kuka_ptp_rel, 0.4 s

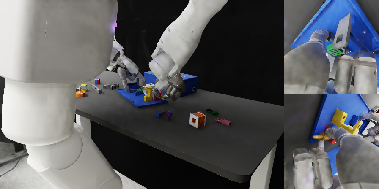R joints 92 -44 -49 102 -43 -38 -20, 374 -127 32, -5 58 -81, -81 45 37, 13, tips -38 -89 192, -36 -108 192, -19 -80 97, 0 -82 92, 20 -87 81. L joints 99 -22 -59 85 -79 -24 -11, 414 61 27, -7 -16 -98, 91 -42 0, 58, tips -49 68 199, -49 138 200, -17 78 100, 1 80 93, 21 82 84. Camera -416 -699 347, 73 62 -30, 65 -76 0

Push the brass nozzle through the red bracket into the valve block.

R: PTP_REL {A1 1.32, A2 1.87, A3 -1.87, A4 -0.24, A5 2.45, A6 -1.09, A7 1.03}
R: GRIP(0.0)
L: GRIP(15.4)
